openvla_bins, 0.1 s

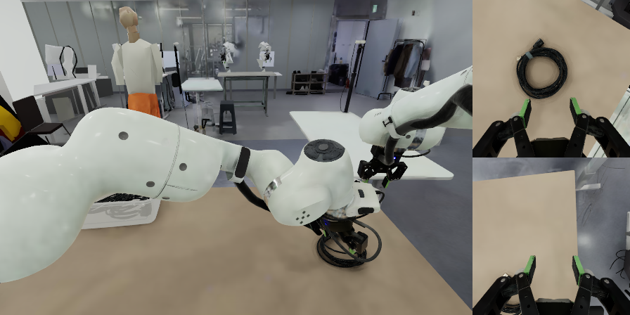R 490 96 829, 2 79 61, 100 3 -8, 61. L 281 228 634, 36 70 62, 58 35 -73, 66. Camera 578, 0 -90 -43

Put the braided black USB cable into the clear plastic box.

128 128 128 128 128 128 186 134 131 127 128 130 129 203
